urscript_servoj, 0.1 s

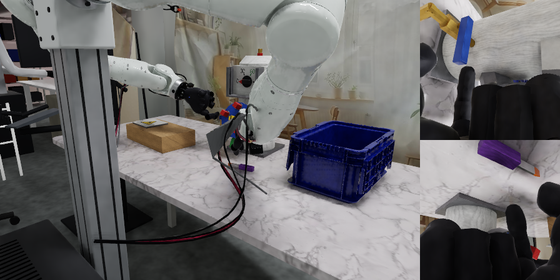R joints -30 -35 -20 -94 -23 10 -26, 426 -118 73, -11 54 -83, -96 -28 -6, 23, tips -14 -141 196, -4 -165 189, -30 -138 94, -13 -136 83, 2 -128 80. L joints 46 -46 -26 -78 138 -4 39, 557 116 145, 81 5 -59, 6 -100 -1, 36, tips -38 145 188, -26 179 184, -29 139 86, -18 136 76, 1 130 70. Camera -291 -662 371, 70 65 -29, 68 -73 0
servoj([-0.5225, -0.6128, -0.3509, -1.6478, -0.4002, 0.1690, -0.4478]) # right
rq_move(190) # right
set_thumb([-0.014, -0.141, 0.196]) # right
set_index([-0.004, -0.165, 0.189]) # right
set_middle([-0.030, -0.138, 0.094]) # right
set_ring([-0.013, -0.136, 0.083]) # right
set_little([0.002, -0.128, 0.080]) # right
servoj([0.7955, -0.8067, -0.4487, -1.3673, 2.4121, -0.0662, 0.6872]) # left
rq_move(160) # left
set_thumb([-0.038, 0.145, 0.188]) # left
set_index([-0.026, 0.179, 0.184]) # left
set_middle([-0.029, 0.139, 0.086]) # left
set_ring([-0.018, 0.136, 0.076]) # left
set_little([0.001, 0.130, 0.070]) # left

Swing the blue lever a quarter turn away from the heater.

servoj([-0.4399, -0.5541, -0.4010, -1.7200, -0.5994, 0.1134, -0.4603]) # right
rq_move(182) # right
servoj([0.7546, -0.8935, -0.4374, -1.2620, 2.4258, -0.0619, 0.7084]) # left
rq_move(150) # left
